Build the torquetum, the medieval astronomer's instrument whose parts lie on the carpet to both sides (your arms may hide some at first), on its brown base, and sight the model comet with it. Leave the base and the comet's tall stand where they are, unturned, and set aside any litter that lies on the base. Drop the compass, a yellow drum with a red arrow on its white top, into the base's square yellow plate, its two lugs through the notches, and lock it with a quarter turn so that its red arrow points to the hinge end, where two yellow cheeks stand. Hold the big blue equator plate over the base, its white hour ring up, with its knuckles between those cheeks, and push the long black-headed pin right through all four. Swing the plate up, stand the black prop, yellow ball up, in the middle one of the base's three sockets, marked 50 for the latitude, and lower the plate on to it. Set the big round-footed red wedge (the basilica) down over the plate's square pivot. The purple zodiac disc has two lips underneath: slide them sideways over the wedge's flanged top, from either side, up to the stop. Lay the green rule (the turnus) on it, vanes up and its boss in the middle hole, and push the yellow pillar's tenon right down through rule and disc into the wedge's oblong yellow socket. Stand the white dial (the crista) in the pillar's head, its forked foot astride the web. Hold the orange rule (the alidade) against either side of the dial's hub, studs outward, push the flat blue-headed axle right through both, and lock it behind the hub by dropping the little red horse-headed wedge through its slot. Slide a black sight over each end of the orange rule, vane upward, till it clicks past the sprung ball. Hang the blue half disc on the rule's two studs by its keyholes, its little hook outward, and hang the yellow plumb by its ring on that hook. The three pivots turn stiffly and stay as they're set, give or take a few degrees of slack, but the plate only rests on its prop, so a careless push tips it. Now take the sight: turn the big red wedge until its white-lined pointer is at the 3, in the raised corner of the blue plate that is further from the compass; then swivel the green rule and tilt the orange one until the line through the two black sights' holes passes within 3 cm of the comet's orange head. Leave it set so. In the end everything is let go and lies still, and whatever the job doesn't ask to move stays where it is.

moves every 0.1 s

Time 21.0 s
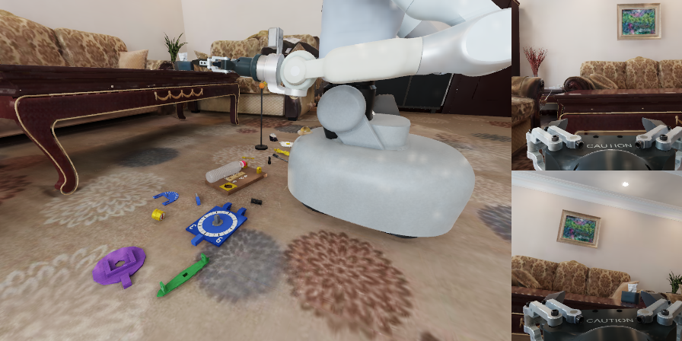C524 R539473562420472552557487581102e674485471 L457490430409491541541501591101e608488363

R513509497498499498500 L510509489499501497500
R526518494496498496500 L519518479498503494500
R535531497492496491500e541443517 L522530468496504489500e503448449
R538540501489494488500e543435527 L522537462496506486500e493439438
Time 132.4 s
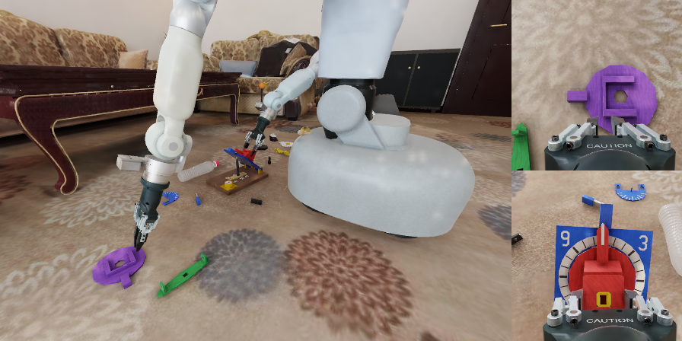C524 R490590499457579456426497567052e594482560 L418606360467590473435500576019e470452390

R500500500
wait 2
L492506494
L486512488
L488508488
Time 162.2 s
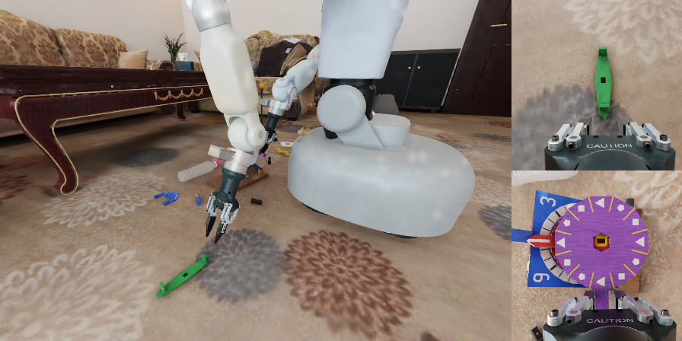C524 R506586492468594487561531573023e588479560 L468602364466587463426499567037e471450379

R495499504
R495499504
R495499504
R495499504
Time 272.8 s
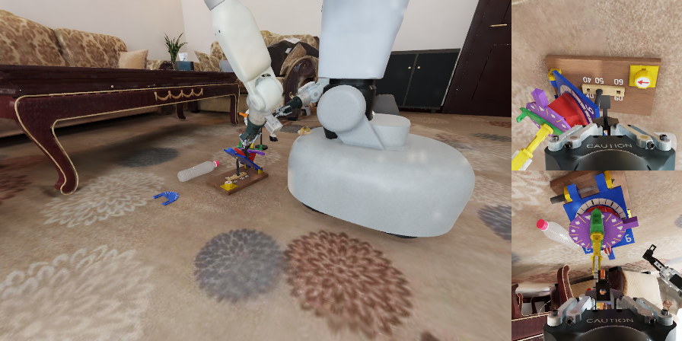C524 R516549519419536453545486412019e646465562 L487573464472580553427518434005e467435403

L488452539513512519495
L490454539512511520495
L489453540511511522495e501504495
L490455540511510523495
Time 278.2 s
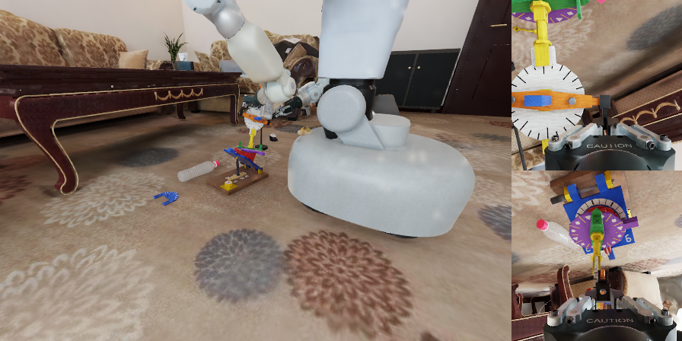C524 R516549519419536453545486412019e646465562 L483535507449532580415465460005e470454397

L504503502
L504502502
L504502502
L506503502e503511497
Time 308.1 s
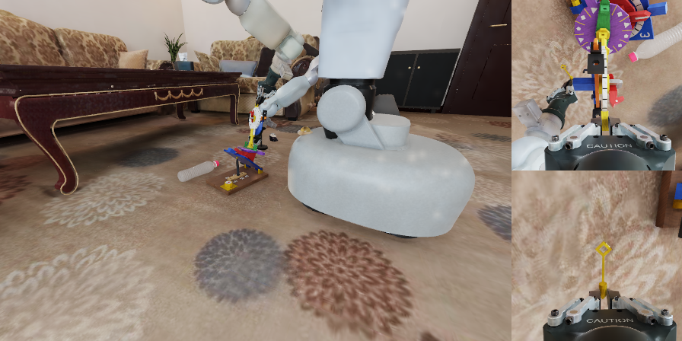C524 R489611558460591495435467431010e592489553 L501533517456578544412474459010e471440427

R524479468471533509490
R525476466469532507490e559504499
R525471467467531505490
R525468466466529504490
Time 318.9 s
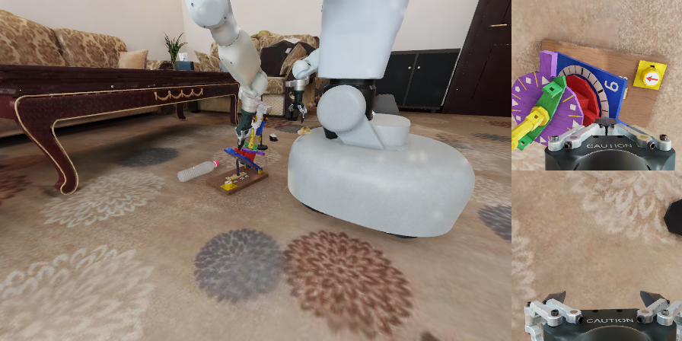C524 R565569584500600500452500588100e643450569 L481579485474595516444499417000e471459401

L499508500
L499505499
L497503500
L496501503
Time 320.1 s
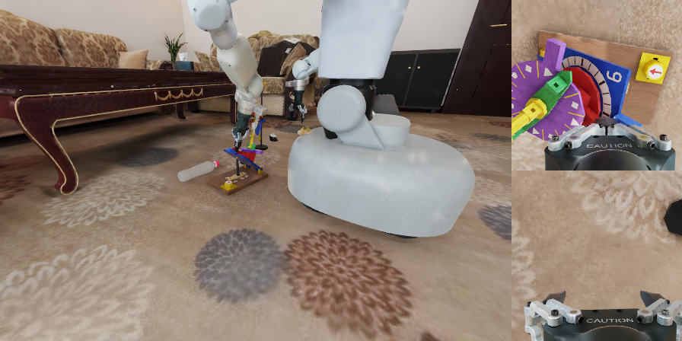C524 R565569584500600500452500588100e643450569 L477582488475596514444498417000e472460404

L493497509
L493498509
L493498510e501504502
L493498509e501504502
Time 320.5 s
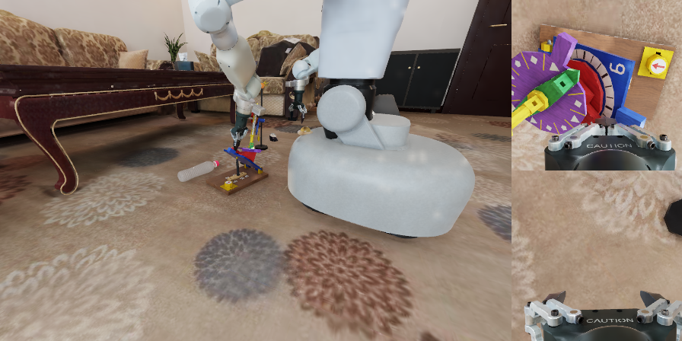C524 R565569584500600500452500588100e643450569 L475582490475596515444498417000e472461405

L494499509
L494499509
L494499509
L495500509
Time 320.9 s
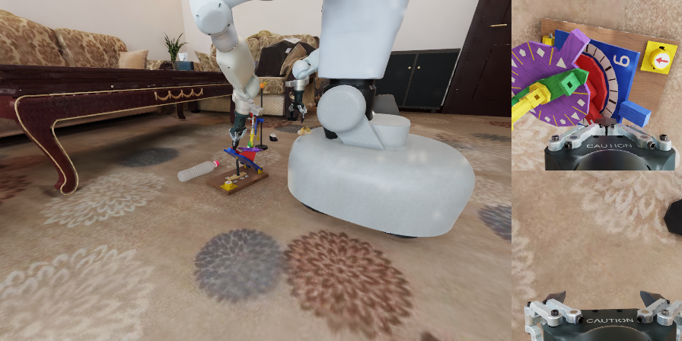C524 R565569584500600500452500588100e643450569 L474582492475596515444498417000e472462407

L495500509
L496500507
L497500506
L497500507
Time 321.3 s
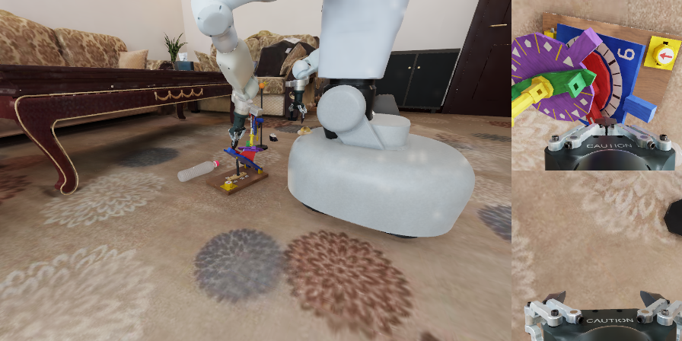C524 R565569584500600500452500588100e643450569 L472583495475596515444498417000e473462409

L498500505
L499499503
L499499502
L499499502
L499499502
L500499502
L500499502
hold
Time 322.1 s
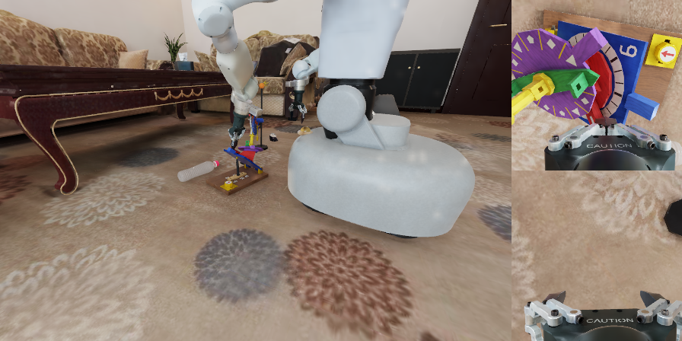C524 R565569584500600500452500588100e644450569 L472583496474596515444498417000e472462409

R491496491496502507460 L503488497
R482492481492504513460 L506477493
R476493470488507516460 L505466482500500499500
R468496459484510518468 L504461472499500498500
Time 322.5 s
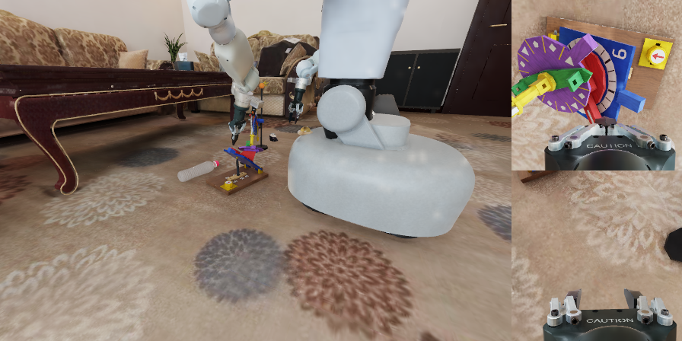C524 R555566574479597486459504591055e648447568 L473573491475596515444499417000e471457402

R468496456483512514480 L495470458498500496500
R468493457483513511490 L489480450497500495500
R464489456483513508500 L483488442496498495540e505486445
R465488456483513505500 L484491444497499495540e509489446
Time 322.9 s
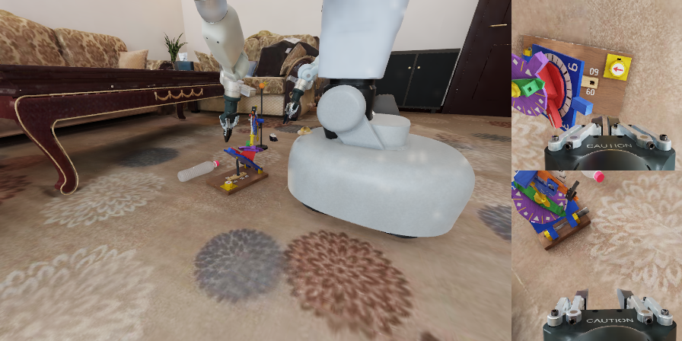C524 R541563557460586469477523594041e648451567 L467565471482598511445499416017e471449383

R463484457484513503500 L483494444497499495540
R465482458483513500500 L482495443497499495540
R463478458483512497500 L480496443497499496540
R463477460484512495500 L480498441496499496540
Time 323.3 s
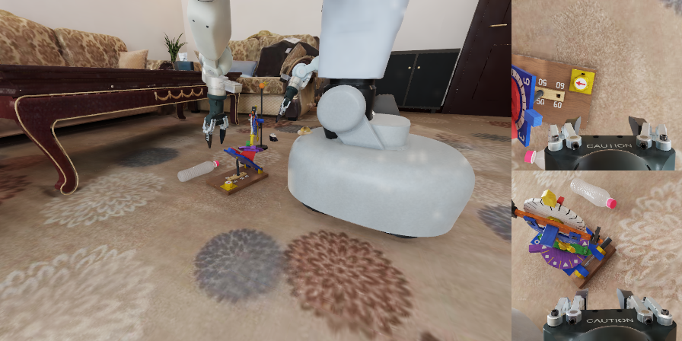C524 R529557542456580459494544590040e645458566 L460563452488599508445500416067e475443366

R461472461485512493500 L480500442496498495533
R466473464486510490500 L478501442497498496520e518493468
R471476470489507489500 L478504442496498496509e517495472
R475481474491506488500 L479507442496498495500
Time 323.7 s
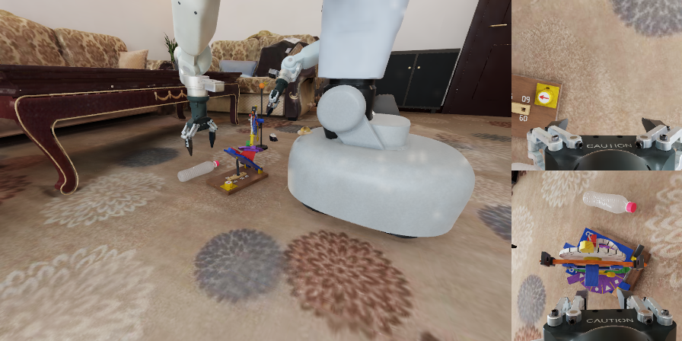C524 R515545526458575449516562577040e629451574 L452563429495600503446500416100e481440353

R486491488496503493500 L482513452497498496500
R496498499 L486518459497497496500
R501502502e495491502 L496514476497499497500
Re495492502 L498506488e498497502
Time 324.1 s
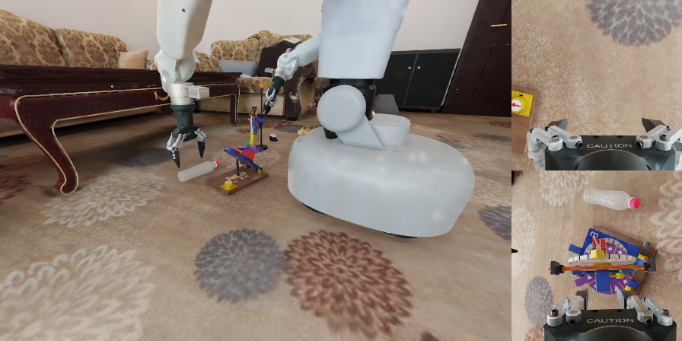C524 R511543523461575447522564574040e621446576 L446568415499600500448500414100e484440350

L502501498
L501500498
L501501498
L501501497
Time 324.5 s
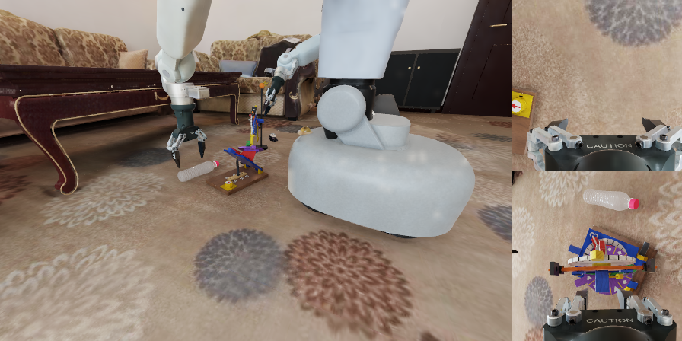C524 R511543523461575447522563574040e621446576 L446568415499600500448500415100e483439351

L501501498
L501501498
hold
hold
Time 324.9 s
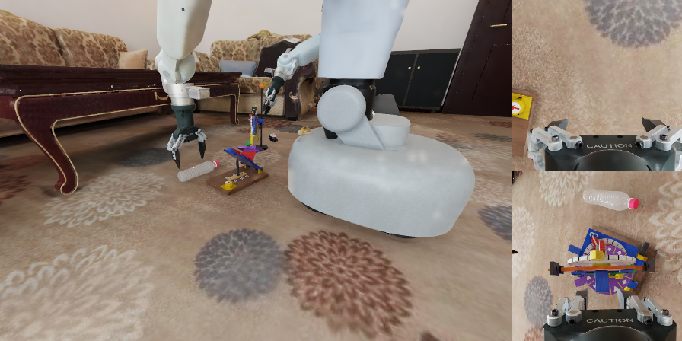C524 R511543523461575447522563574040e620446576 L446568414500600499448499415100e483439351

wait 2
R497506495499499501500
R494512491
R498512493
R498509495e489495502
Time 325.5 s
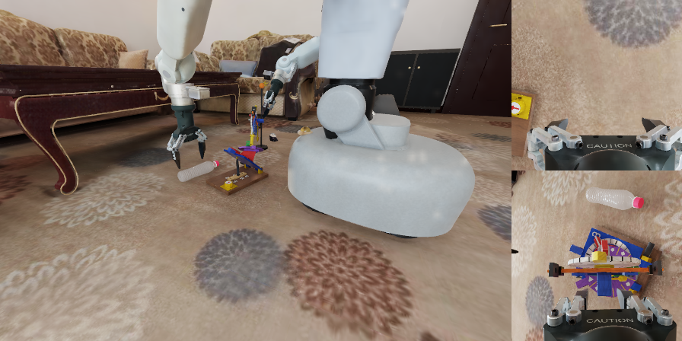C524 R509546521461574446521564574040e618447576 L446568414500600499448499415100e483439351

R497509496e487493502
R497508495
R498507497
R499504498
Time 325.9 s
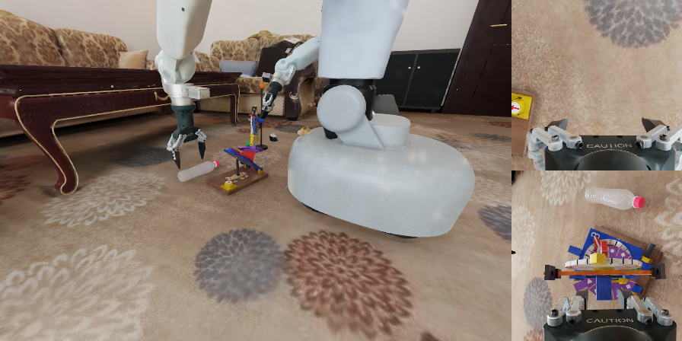C524 R508549519461574446521564574040e613446577 L446568414500600499448499415100e483439351

R499505497e491493501
R498506496e488492502
R498506496
R499504499
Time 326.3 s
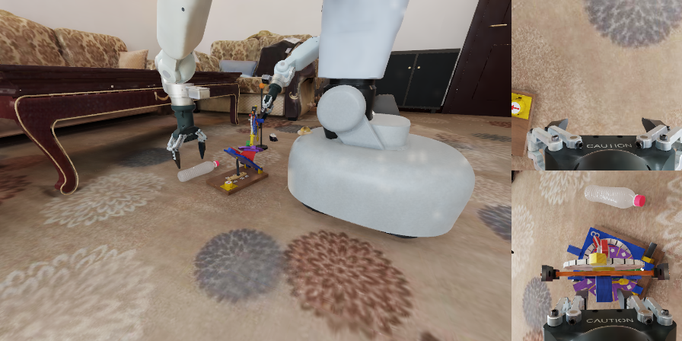C524 R507551518461575446521564574040e610445577 L446568414500600499448499415100e483439351

R500502500499500500460
R501501500499500500460e497496501
R502501500500500500472e497495501
R501501499501500500479
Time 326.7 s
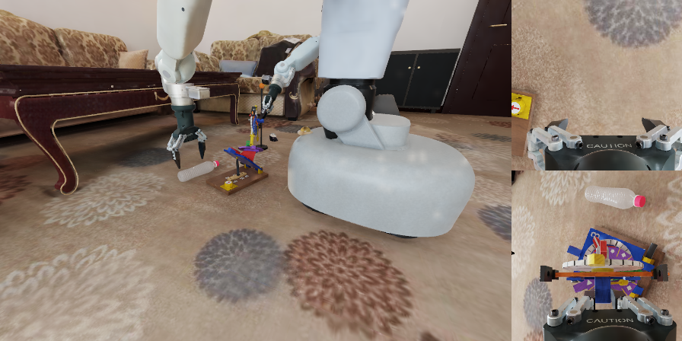C524 R507551518460574446521565574022e609444578 L446568414500600499448499415100e483439351

R501501499500500500479
R501500499500500500479
hold
hold
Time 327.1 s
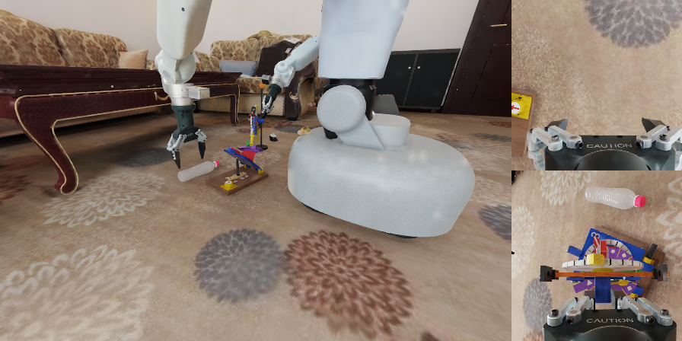C524 R507551518460574446520564574022e609444578 L446568414500600499448499415100e483439351

hold
hold
R501500501505499499490
R500499502511498499490
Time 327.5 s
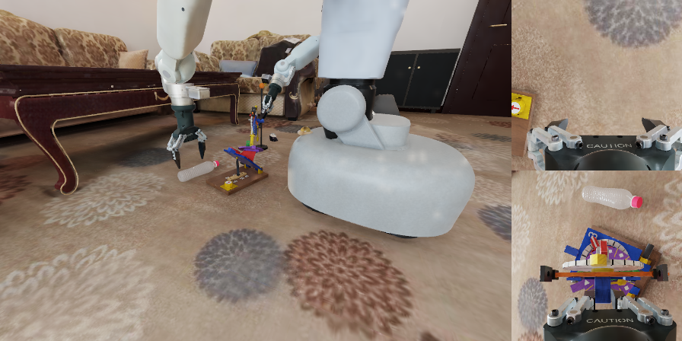C524 R507551518461577450521560577022e608443578 L446568414500600499448499415100e483439351

R500499501515496499490
R499499500516496499490
R498499500518496499490e480487501
R498499500519496499490e476486500
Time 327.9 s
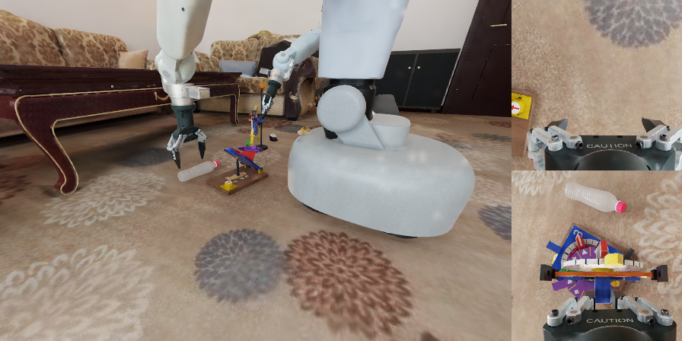C524 R507552519466589469518539591022e603440578 L446568414500600499448499415100e483439351

R499499500520495499490
R499499500520495500490
R499499499520496500490
R498499499521496500490
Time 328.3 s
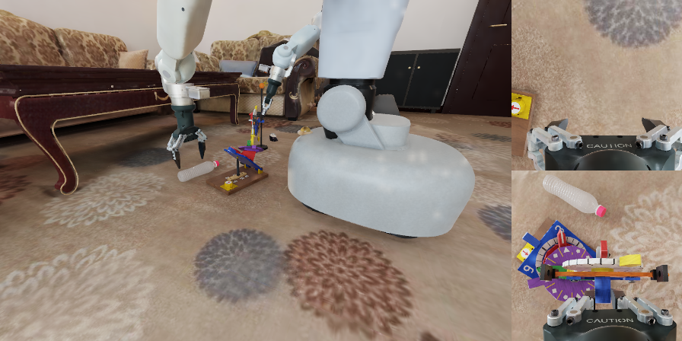C524 R507552520468594492514513598022e593438577 L446568414500600499448499415100e483439351

R498499499520496501490
R498499499519496501490
R498499500518497501490
R497499499517497502490
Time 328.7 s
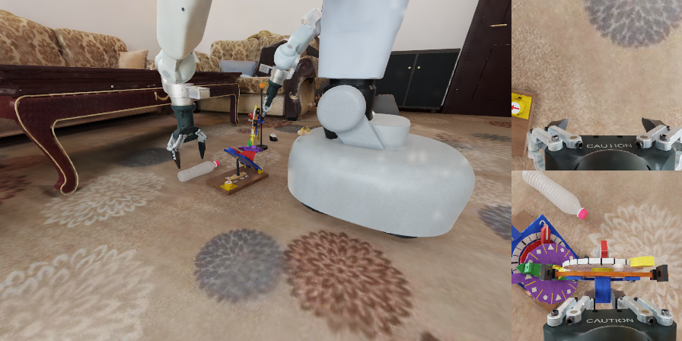C524 R507552520467592521508481598022e576441571 L446568414500600499448499415100e483439351

R498500500515498502490
R498500500514498502490
R498499500508499501490
hold
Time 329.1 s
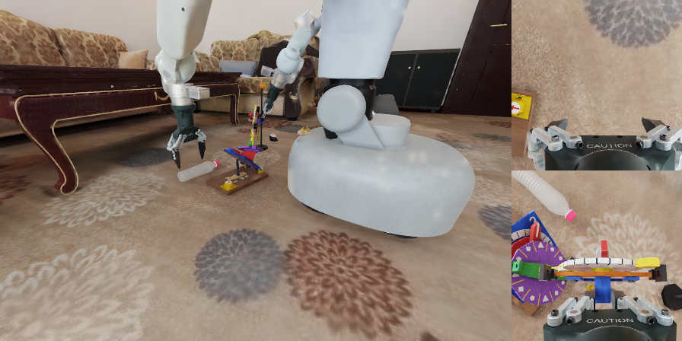C524 R507552520465587534507466594021e568444567 L446568414500600499448499415100e483439351

hold
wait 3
R499500500497499501490
R500500501495498501490
R502500501495498501490
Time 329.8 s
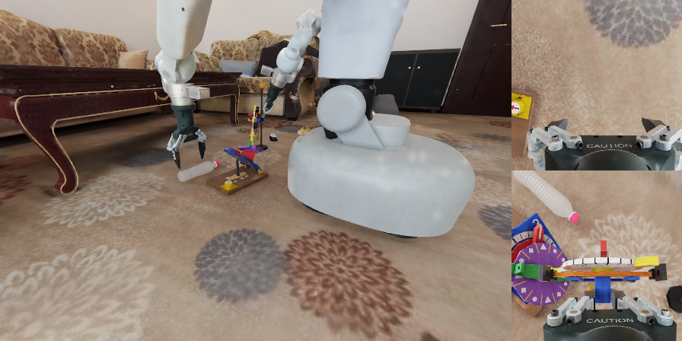C524 R506552520464588529506471595021e570443568 L446568414500600499448499415100e483439351

R502500501495498501490
R502500501497499500490
R502499501
hold
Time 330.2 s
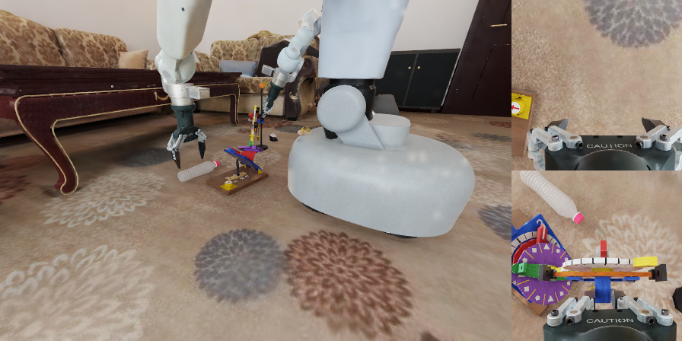C524 R507552521463589525505474597021e573441570 L446568414500600499448499415100e483439351

hold
hold
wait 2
R500500501500500500519
R499500501500500500519
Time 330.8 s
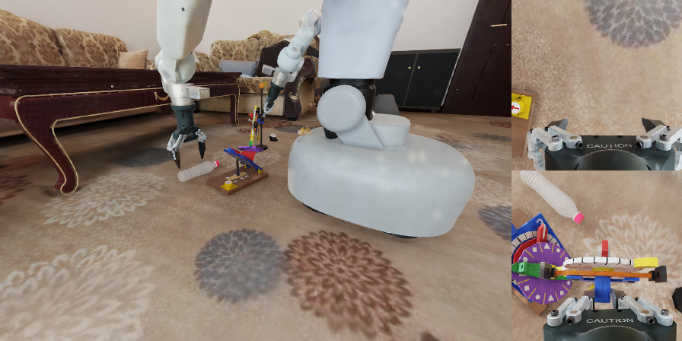C524 R507552521463589526504474597029e573441570 L446568414500600499448499415100e483439351

R499500501500500500515
R500501500500500500505
hold
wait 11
R504490497
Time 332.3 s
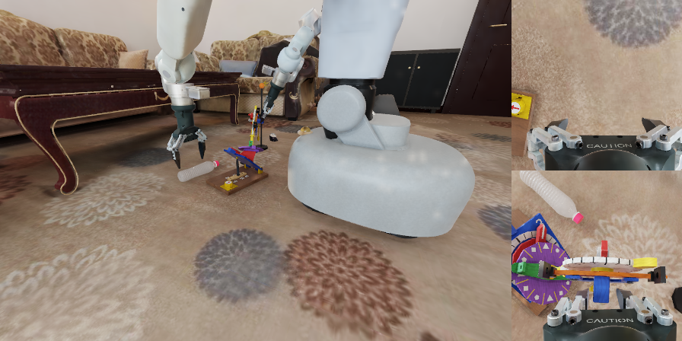C524 R507552521463589526504474596039e574441570 L446568414500600499448499415100e483439351

R508480494
R515471491500499504500
R522469491500497507500
R530483493501494516500
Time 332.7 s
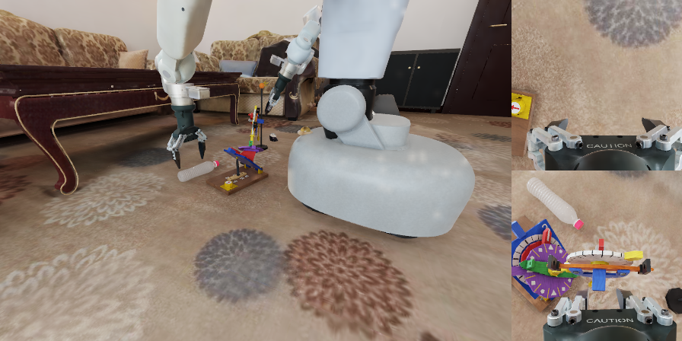C524 R512541519453584526505473596039e581439573 L446568414500600499448499415100e483439351

R531496496502491525500
R544511496501491523500
R542512499502491525500e554530505
R542513501502493521500e551529501
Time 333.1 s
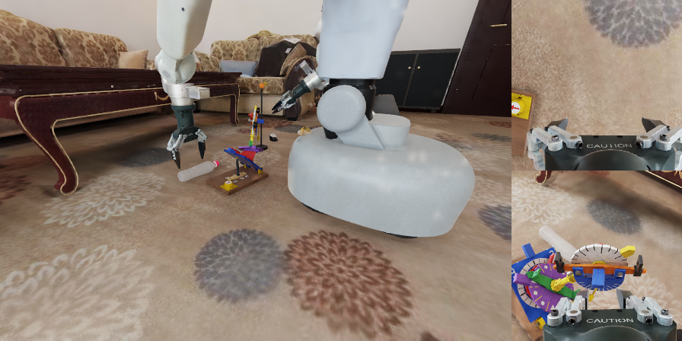C524 R522540517422559520502471596039e598447576 L446568414500600499448499415100e483439351

R542515503502494517500e547525498
R529514504501498506500
R511508505
R499499502
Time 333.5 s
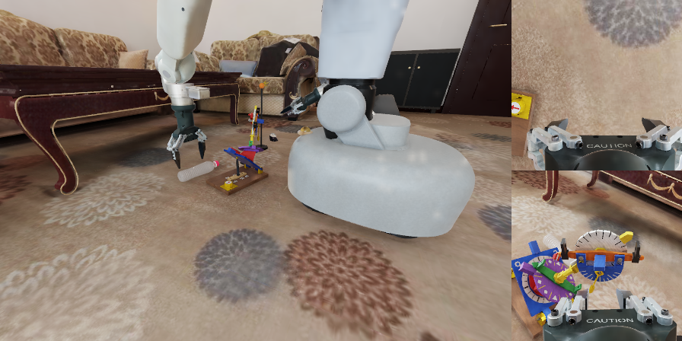C524 R532544518416551517502470595039e608453576 L446568414500600499448499415100e483439351

R499499502
R499499502
hold
hold
